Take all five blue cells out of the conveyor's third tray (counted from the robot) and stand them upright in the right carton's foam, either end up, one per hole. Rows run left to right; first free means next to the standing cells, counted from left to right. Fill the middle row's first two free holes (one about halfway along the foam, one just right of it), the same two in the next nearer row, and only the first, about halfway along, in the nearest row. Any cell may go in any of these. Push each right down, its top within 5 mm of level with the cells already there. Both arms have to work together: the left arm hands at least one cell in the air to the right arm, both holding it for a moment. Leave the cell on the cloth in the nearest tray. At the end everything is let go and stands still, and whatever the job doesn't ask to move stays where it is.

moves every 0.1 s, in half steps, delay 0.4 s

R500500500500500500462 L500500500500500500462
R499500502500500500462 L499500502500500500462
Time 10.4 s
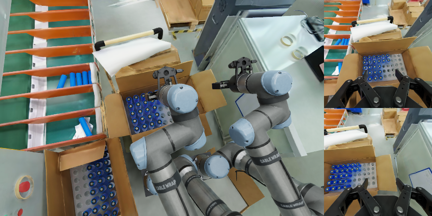C568 R591660349492588547598498521088 L516659331490588547597499523088

R500500500500500500462 L500500500500500500462
hold
R500500500500500500476 L500500500500500500477
R499500502500500500490 L499500502500500500493
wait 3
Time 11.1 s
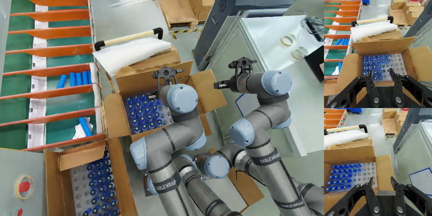C568 R591660349492588547598498521050 L516659331490588547597499523050

hold
L469494518499498502500
L388484554495490507500
L275478595488482513500
L291480587488484513500
L210488595485480516500
L273494567488484513500
L233504559487482512500
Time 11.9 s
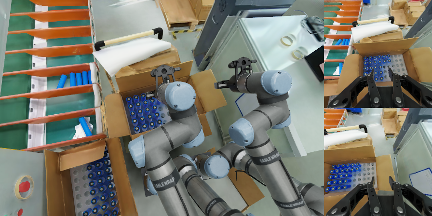C568 R591660349492588547598498521050 L508658335487588545597501525050

L298506538490486509500
L314508529491488507500
L373506516493492506500
L417504508495496502500
L454502503
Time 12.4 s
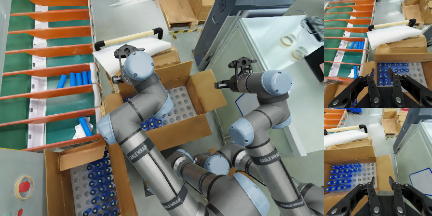C568 R591660349492588547598498521050 L471657347477590537594509534050

L476500501
L489500500
L496500500
hold
L490502504499500502500
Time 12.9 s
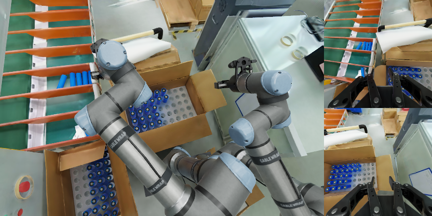C568 R591660349492588547598498521050 L455657349475591534592512537050

L463508517496504505500
L422520540491508507500
L373538565485514511500
L323564589479518515500
L277594607474524517500
L314582587480520513500
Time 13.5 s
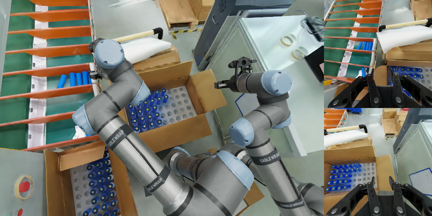C568 R591660349492588547598498521050 L452658351474591533592513536050

L291612593475524514500
L270644596473526515500
L313622576476522512500
L288658577473524513500
L345622554479518509500
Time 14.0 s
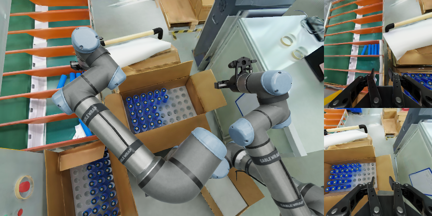C568 R591660349492588547598498521050 L426669364471592526594523524050

L321658555476522512500
L304694553472524510500
L341662542477520510500
L333690537475522509500
L340702529474522507500
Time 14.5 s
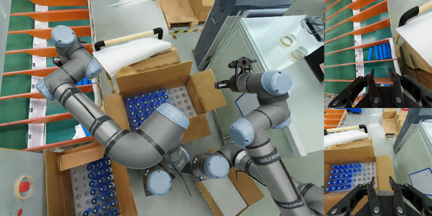C568 R591660349492588547598498521050 L396689376468593517595531509050

L378660520479518504500
L385664514479518504500
L402648508481516503500
L422622506486512503500
L445586502490508503500
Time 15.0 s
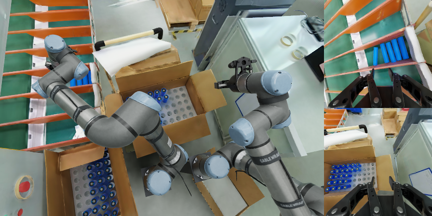C568 R591660349492588547598498521050 L371717382465593509593536494050

L468552500495506502500
L481528499
L490512498
L494506500
hold
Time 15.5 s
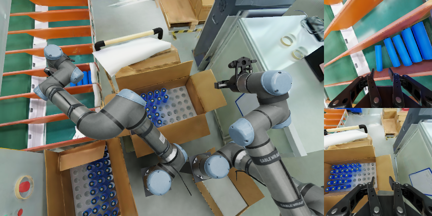C568 R591660349492588547598498521050 L359735383464593504592536485050

hold
hold
hold
L488522508501496498500
L467576530501492492500
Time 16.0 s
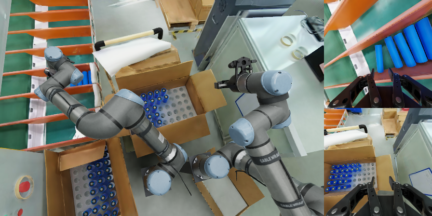C568 R591660349492588547598498521050 L358737383463593504592537484050

L449630546503486486500
L448646550503486486500
L461618538503488488500
L475580525501492492500
L488546513500496496500
L495522507
L499510504
L499506502
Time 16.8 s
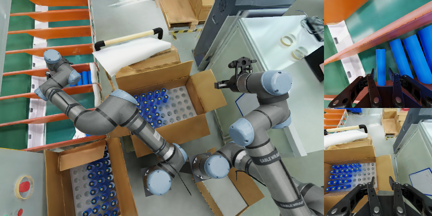C568 R591660349492588547598498521050 L351754389468595503594532490050

L502502501
hold
hold
hold
L502502501
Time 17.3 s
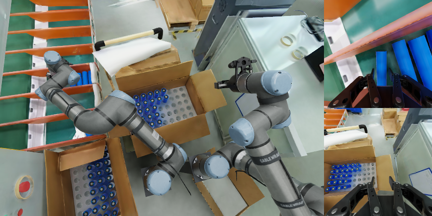C568 R591660349492588547598498521050 L350757390469595503595531490050

L500504500
L500506500
L500508500
L498510499
L497510501
L497510501
L497508501
L497506501
L497504501
hold
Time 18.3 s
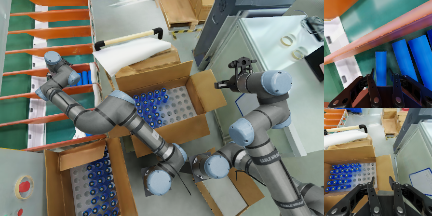C568 R591660349492588547598498521050 L350758390469595502595531490050

hold
hold
hold
hold
L500498500502500501460
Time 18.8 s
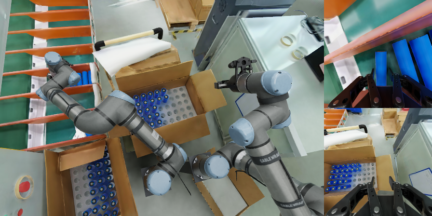C568 R591660349492588547598498521050 L350759390469595502595531490050

L500498500502500501460
L500500500500500500460
hold
L503498499501500498465
L503498499501500498465
L500498500500500500465
hold
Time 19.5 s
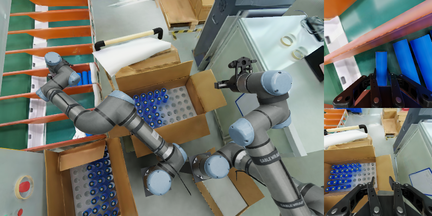C568 R591660349492588547598498521050 L350759390469595503595531491035

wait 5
L499438504500496506490
L497324507496488520490
L500264506496484526490
L500286506497486525490
L501344503497490518490
L502408501498494510490
L502452501
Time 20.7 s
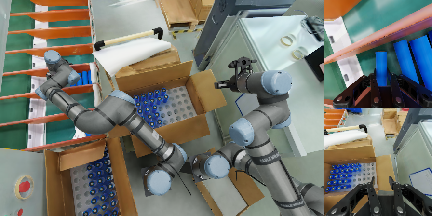C568 R591660349492588547598498521050 L349749390465594501594535493035

L502474501
L502486501
L502490501
L502494501
L500496500
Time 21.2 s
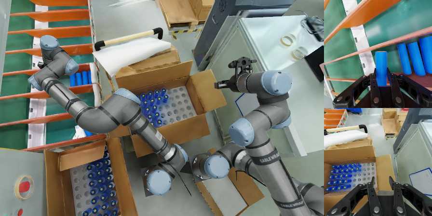C568 R591660349492588547598498521050 L349730391459591498591541496035

L500496500
hold
hold
R496498500498498499500
R480490503494490500500
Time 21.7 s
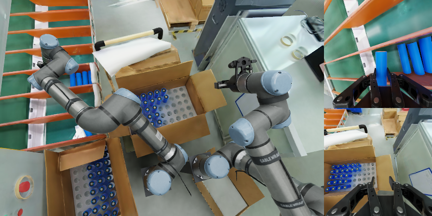C568 R591660349492588547598498521050 L350729391458591498591542496035

R458478507487480501500
R429464510478466502500
R403450517468452504500
R377438522462440509500
R355426528457430515500
R339418537455424521500
R327410545454420529500
R321406554455420538500
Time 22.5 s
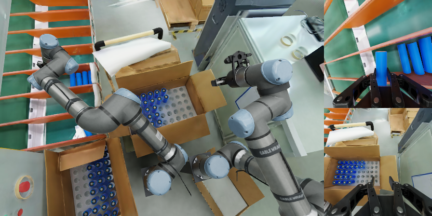C568 R582656350484592536593502536050 L350729391458591498591542496035

R322406563458424546500
R327408571462428552500
R338412577467436556500
R351418583473444558500
R370428584477454558500
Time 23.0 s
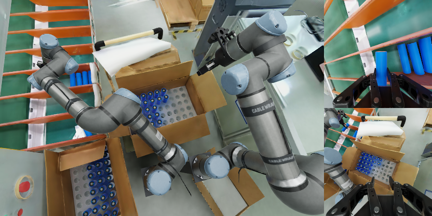C568 R557643356464593502570525567050 L350729391458591498591542496035

R391438579481464553500
R414452569487472544500
R440466554491482533500
R462478536494488521500
R478488522497494512500
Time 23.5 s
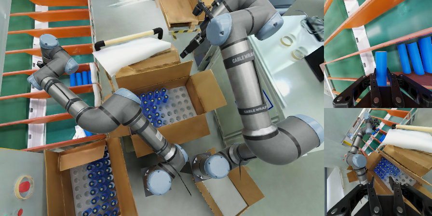C568 R534631368443578474535552578050 L350729391458591498591542496035

R489494511498496506500
R496496505
hold
hold
hold
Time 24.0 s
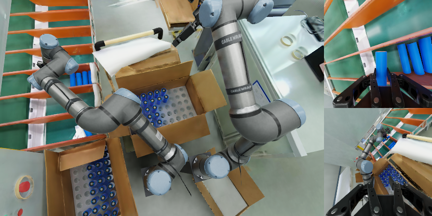C568 R527626374435568466522559578050 L350729391458591498591542496035

hold
hold
L507494505503502499490
L525472512505506498490
L553440523510510496490
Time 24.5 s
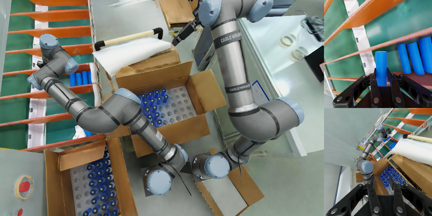C568 R527626374435568466521560578050 L350729391458591498591542496035

L591398536517518494490
L637356546525524493490
L682320551532532489490
L654352540527526491490
L690332537530532490490
L727314530535538488490
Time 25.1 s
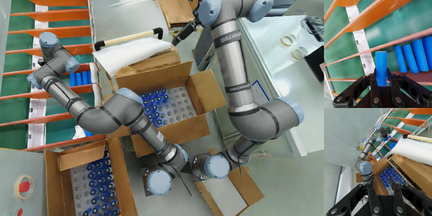C568 R527626375435568465521560578050 L357721393460592504591540494035

L689350522527532491490
L734328514532538489490
L676374506525528493490
L727352494530536490490
L675388492525526493490
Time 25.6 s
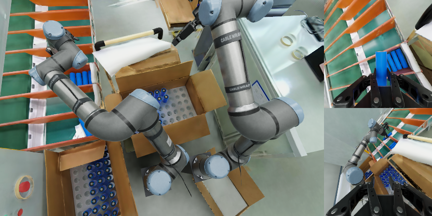C568 R527626375435568466521560578050 L385695399468591525592537485035

L731366478532536491490
L680398481525528493490
L737378463532536491490
L682408469524528494490
L735394450529536492490
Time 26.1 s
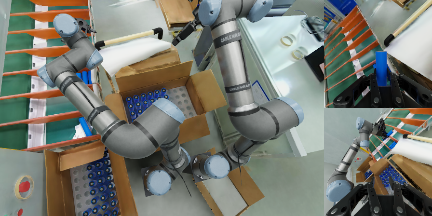C568 R527626375435568465521560578050 L414675399477588542590535475035

L682420459522528494490
L729410439529536492490
L763408420533540492490
L717426432528534494490
L738428416531538493490
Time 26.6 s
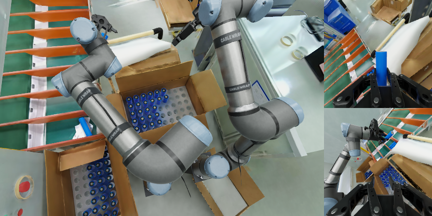C568 R527626375435568465521560578050 L445659394489581557587536465035

L740438406531538493490
L689454425524530494490
L690462419524530494490
L674470421523528496490
L656476427521526496490
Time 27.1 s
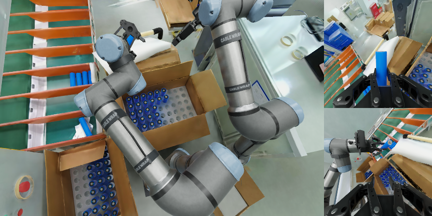C568 R527626375435568465521560578050 L479647383504572569581539455035

L625482440517522496490
L585490459512516498490
L551494475507510499490
L527498487504506500490
L515498495
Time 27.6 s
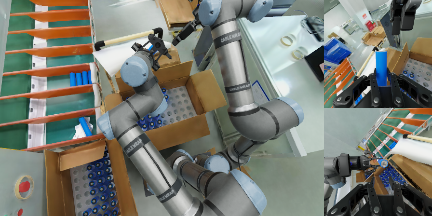C568 R527626375435568465521560578050 L506642371516563576574543449035

L507498499
L504498500
hold
hold
R488510497499502502500
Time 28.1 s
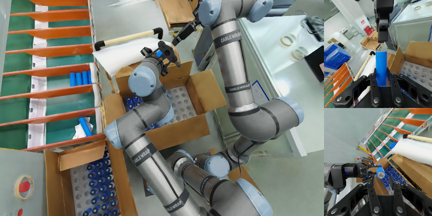C568 R527626375435568465521560578050 L512641368520561577573544447035

R463530485499502504500
R440552472498502506500
R435558468497500507500
R449548471498500506500
R465532480
R481518488
R490510494
R494504498
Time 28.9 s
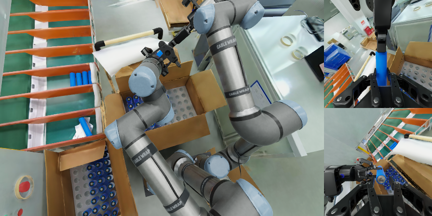C568 R520632372433566465520561577050 L512641368520560577572544447035

R496502499
hold
R498500499500500500460
R498500499500500500460
R498500499500500500460
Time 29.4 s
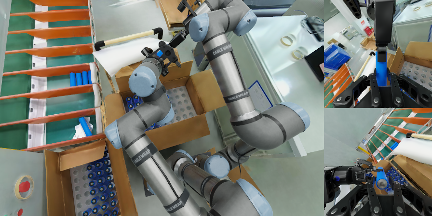C568 R518634370433565465520561577050 L512641368520560577572544447035

hold
R500500500500500500463
R500500500500500500465
R500500500500500500465
R500500500500500500465
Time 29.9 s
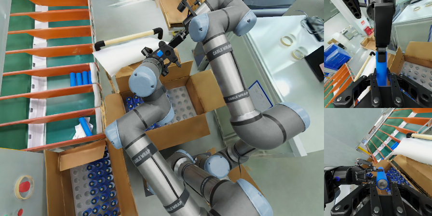C568 R518634370433565465520561577036 L512641368520560577572544447035

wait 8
L500500500500500500540
L500500500498500499540
L497492490498500499540
L495486481498500499540
L491478473500500500540
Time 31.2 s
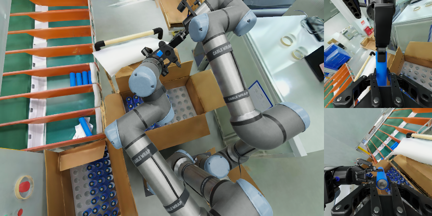C568 R518634370433565465520561577036 L512641368520560577572544447035

L492472467500500500529
L491468464502500501513
L491468462502500501513
L491466462502500501506
L494472467
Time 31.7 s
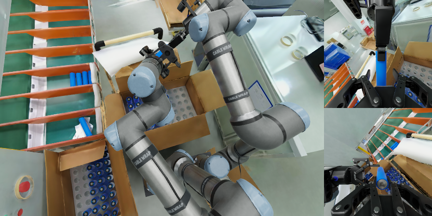C568 R518634370433565465520561577036 L512640366520561577572543446075

L494478476
L498486484
L499492491
L500494496
L501496498
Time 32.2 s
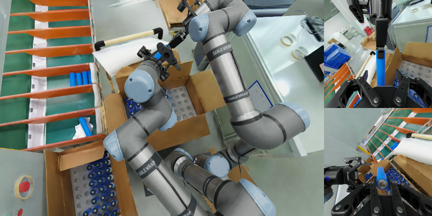C568 R518634370433565465520561577036 L510636361520561577572544447088

hold
hold
L492498503498498499500
L473500515494494498500
L440504532490488494500
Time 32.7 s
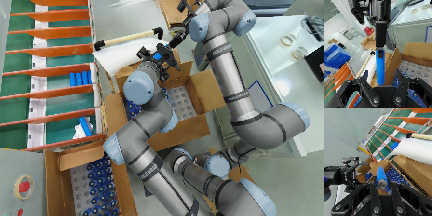C568 R518634370433565465520561577036 L510635360520561577572544447088

L397514554482482491500
L352524574475474486500
L310540592468466483500
L270560606461458480500
L311554584467466485500
L288574590464462483500
L261600592460458482500
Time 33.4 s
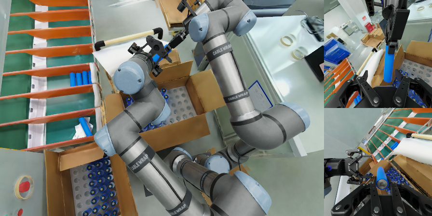C568 R518634370433565465520561577036 L497636367516566573579536450088

L305586573467466485500
L273616577464460483500
L247648578457456483500
L295626560467464487500
L268660558460460486500
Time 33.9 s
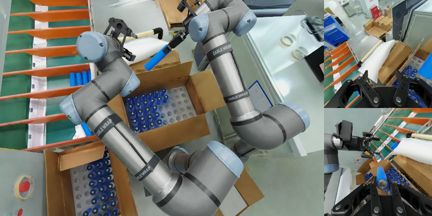C568 R518634370433565465520561577036 L464647381509578562590520462088

L331624540471470491500
L302660537466464489500
L281698531460458486500
L321666523468466489500
L305698515463462490500
